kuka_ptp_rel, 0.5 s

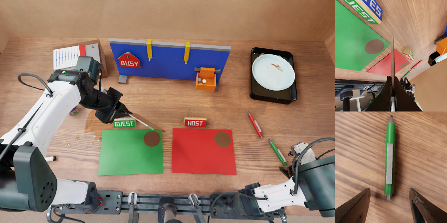R joints -75 94 43 -43 -28 -101, 127 -443 23, 44 19 -88, 39 -92 0, 54. L joints -5 85 64 -61 35 -59, 269 132 158, 6 -59 -81, 77 -48 41, 5. Camera -47 1 799, 45 0 -89, 1 -100 1

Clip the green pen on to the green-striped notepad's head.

R: PTP_REL {A1 -0.27, A2 0.29, A3 -1.40, A4 2.61, A5 -0.03, A6 1.60}
R: GRIP(54.5)
L: GRIP(0.0)
